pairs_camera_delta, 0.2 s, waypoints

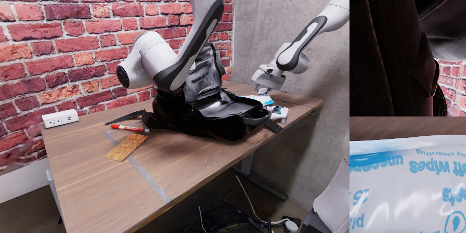R 524 -154 1098, -34 81 48, -92 -19 -33, 58. L 24 -204 737, 63 -31 71, -76 -6 65, 13. Camera 377, 0 -92 -40

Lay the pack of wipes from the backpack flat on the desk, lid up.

R: position x=+1 y=-1 z=-2 rotation rx=+0.0 ry=+0.0 rz=-0.2 grip=-6 | L: position x=+0 y=+0 z=+0 rotation rx=-0.1 ry=+0.0 rz=+0.0 grip=-2
